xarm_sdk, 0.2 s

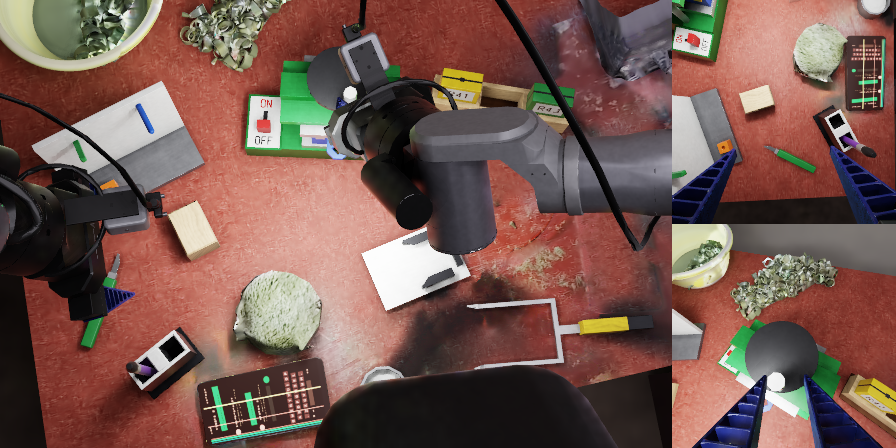R 512 -36 174, 67 25 -70, 35 -94 0, 39. L 348 252 194, 2 -39 -92, -100 -8 1, 97. Camera 133 36 1120, 23 -3 -97, -12 -99 0
right.set_servo_cartesian([511.9, -35.9, 174.3, 179.8, -45.6, 20.5])
right.set_gripper_position(321)
left.set_servo_cartesian([348.3, 252.5, 194.2, 179.3, -22.9, -85.0])
left.set_gripper_position(794)

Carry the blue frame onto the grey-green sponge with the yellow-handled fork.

right.set_servo_cartesian([511.3, -33.6, 176.2, 180.0, -45.9, 20.7])
right.set_gripper_position(332)
left.set_servo_cartesian([348.3, 252.6, 194.0, 179.3, -22.9, -85.0])
left.set_gripper_position(797)
